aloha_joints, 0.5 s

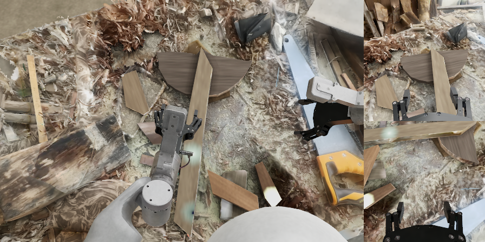R joints -13 102 -25 -115 56 5 28, 316 -267 162, 27 55 -79, 90 -44 0, 70. L joints -13 35 61 -117 -46 23 40, 406 9 152, 79 -39 -47, -44 -90 0, 71. Camera 127 79 1162, 25 -7 -97, -27 -96 0
[-0.229, 0.615, 1.064, -2.038, -0.798, 0.400, 0.695, 1.00, -0.230, 1.778, -0.442, -2.015, 0.980, 0.087, 0.487, 0.99]

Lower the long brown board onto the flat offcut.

[-0.212, 0.661, 1.298, -2.111, -0.958, 0.306, 0.948, 1.00, -0.230, 1.778, -0.442, -2.015, 0.980, 0.087, 0.487, 1.00]
